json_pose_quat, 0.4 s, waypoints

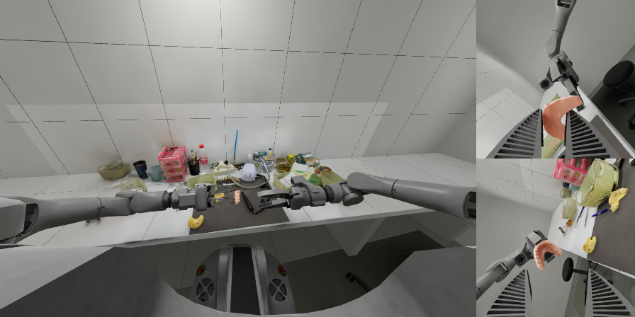R 158 -73 185, 0 99 -14, 25 -14 -96, 80. L 171 33 204, 16 -99 -4, -63 -7 -77, 33. Base. Camera -244 24 591, 88 0 -47, 0 -100 1
{"right": {"position": [0.158, -0.073, 0.185], "rotation": [0.649, -0.750, -0.096, -0.082], "gripper": 0.080}, "left": {"position": [0.171, 0.033, 0.204], "rotation": [0.180, 0.300, -0.656, 0.669], "gripper": 0.033}, "base": [0.000, 0.000, 0.000]}

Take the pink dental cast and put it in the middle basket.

{"right": {"position": [0.176, -0.126, 0.147], "rotation": [0.493, -0.861, -0.107, -0.062], "gripper": 0.082}, "left": {"position": [0.237, 0.089, 0.196], "rotation": [0.148, 0.362, -0.745, 0.540], "gripper": 0.000}}
